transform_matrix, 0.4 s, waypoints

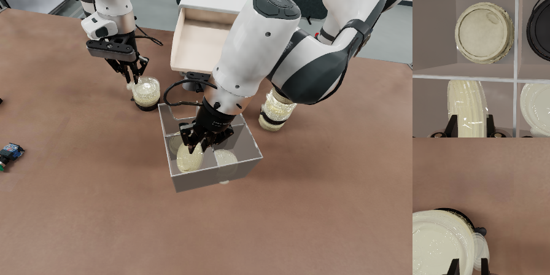R 386 -262 103, 1 -1 -100, 2 -100 1, 24. L 651 -4 129, 7 -24 -97, -34 91 -25, 30. Camera 932 5 567, -59 2 -81, -9 99 9
right matrix: 1.000 0.015 0.007 0.386 0.015 -1.000 -0.007 -0.262 0.007 0.007 -1.000 0.103; gripper: 0.024
left matrix: -0.939 -0.336 0.069 0.651 -0.342 0.908 -0.241 -0.004 0.019 -0.250 -0.968 0.129; gripper: 0.030

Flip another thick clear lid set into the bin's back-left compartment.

right matrix: 1.000 0.015 -0.001 0.393 0.015 -1.000 0.004 -0.258 -0.001 -0.004 -1.000 0.097; gripper: 0.000
left matrix: -0.937 -0.337 0.088 0.659 -0.348 0.907 -0.238 -0.011 0.000 -0.254 -0.967 0.122; gripper: 0.043
